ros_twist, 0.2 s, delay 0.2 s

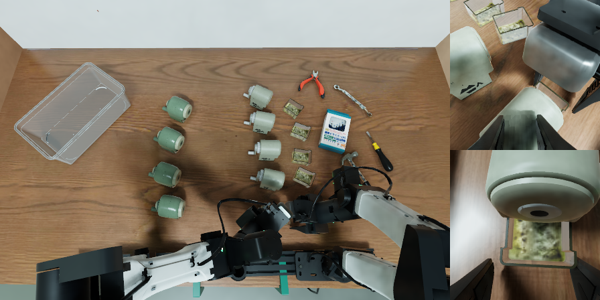R 131 -157 21, -6 65 -76, 100 5 -3, 56. L 132 -85 90, 52 -58 -63, -75 -66 -2, 24. Camera 57 31 795, 35 1 -94, 0 -100 -1

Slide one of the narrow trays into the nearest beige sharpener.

right_twist: {linear: {x: -0.008, y: -0.025, z: -0.004}, angular: {x: 0.12, y: 0.05, z: -0.23}}
right_gripper: {position: 0.055}
left_twist: {linear: {x: 0.000, y: 0.000, z: 0.000}, angular: {x: 0.00, y: 0.02, z: 0.00}}
left_gripper: {position: 0.025}
